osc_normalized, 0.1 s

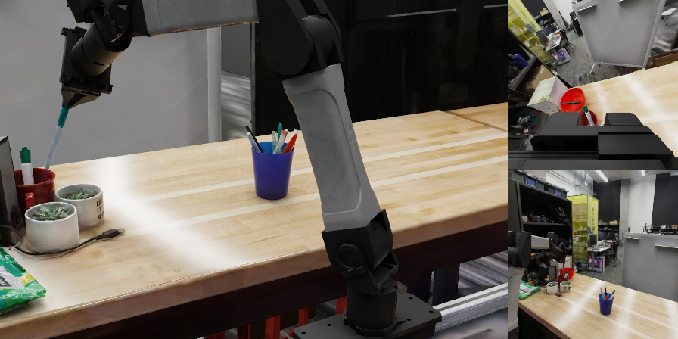R 503 237 216, 87 10 -49, -7 -95 -31, 7. Camera -572 520 490, 81 -48 -34, -51 -86 2

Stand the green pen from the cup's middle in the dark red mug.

[-0.001, 0.018, -0.001, 0.009, -0.005, 0.013, 1.00]
